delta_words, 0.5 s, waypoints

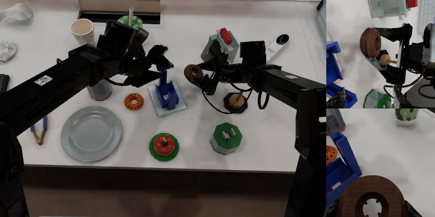R 114 658 474, -82 46 33, 43 14 89, 64. L 14 579 426, 74 60 31, 62 -78 6, 49. Camera 737, 2 88 47, 100 -2 0

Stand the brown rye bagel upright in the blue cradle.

R left 26 up 32 near 20 tipaway 2 ccw 9 tipleft 12 close 5 L right 3 up 5 tipright 1 close 1
